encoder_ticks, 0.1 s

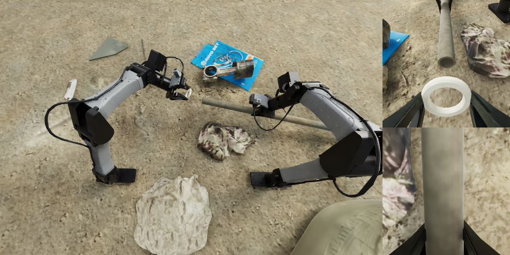R joints 2 101 76 -59 -25 -77, 335 -315 107, 7 43 -90, 99 -17 -1, 33. L joints -28 127 112 -45 53 58, 395 38 177, -11 -85 -51, -98 17 -6, 54. Camera 51 0 722, 30 2 -96, 2 -100 -1
2073,3195,2909,1372,1765,1176,33,1731,3492,3320,1539,2656,2709,54

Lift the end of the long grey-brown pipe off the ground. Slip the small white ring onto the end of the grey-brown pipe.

2077,3199,2911,1375,1709,1186,0,1716,3529,3325,1552,2652,2674,14
